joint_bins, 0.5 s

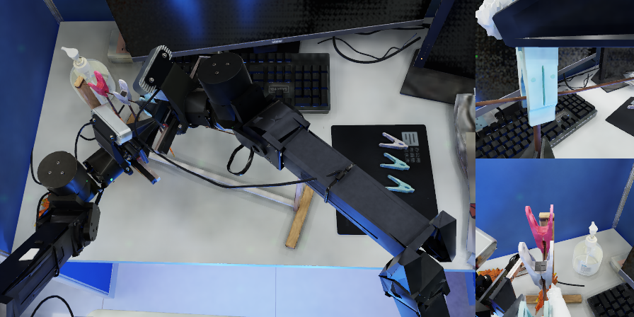R joints 47 119 117 -17 -23 -11, 380 188 314, 29 90 -33, 95 -31 -1, 16. L joints 0 77 31 48 42 1, 380 190 237, 75 -66 -2, -66 -75 1, 2. Camera 7 -19 987, 38 8 -92, 5 -100 -6

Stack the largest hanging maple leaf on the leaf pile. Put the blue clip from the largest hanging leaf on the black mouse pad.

128 130 140 118 128 128 0 128 128 128 128 128 128 0
